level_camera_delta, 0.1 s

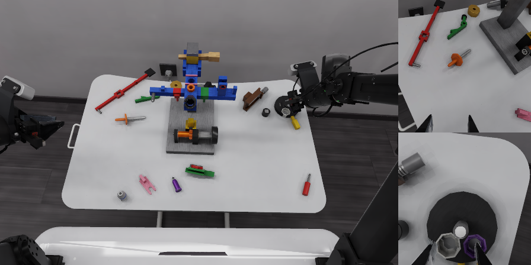R 310 637 464, -15 86 48, 96 2 28, 32. L -316 513 305, 53 60 59, 82 -21 -52, 30. Camera 700, 3 88 48, 100 -3 0

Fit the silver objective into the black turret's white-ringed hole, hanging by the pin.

R505504501500503498499 L500500500500500500501
